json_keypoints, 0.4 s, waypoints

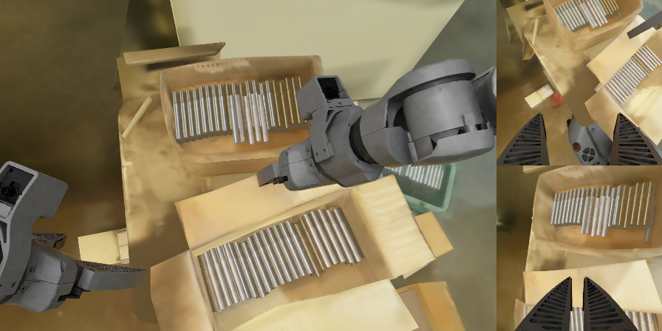R 561 -89 869, 12 37 -92, 17 -92 -35, 19. L 450 160 936, 11 -24 -96, -46 -87 17, 119. Base. Camera 375 -14 1508, 31 -6 -95, -10 -99 3
{"right": {"points": [546.6, -133.2, 979.8, 558.2, -70.9, 876.1, 564.8, -106.6, 862.5]}, "left": {"points": [437.4, 189.2, 1051.6, 418.0, 99.5, 947.6, 482.2, 220.5, 924.2]}, "base": [0.0, 0.0, 0.000]}

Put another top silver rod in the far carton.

{"right": {"points": [457.7, -125.8, 970.6, 451.1, -55.5, 871.8, 459.5, -88.8, 854.9]}, "left": {"points": [437.6, 189.2, 1051.5, 418.1, 99.6, 947.5, 482.2, 220.6, 924.0]}, "base": [-0.1, -0.1, 0.000]}
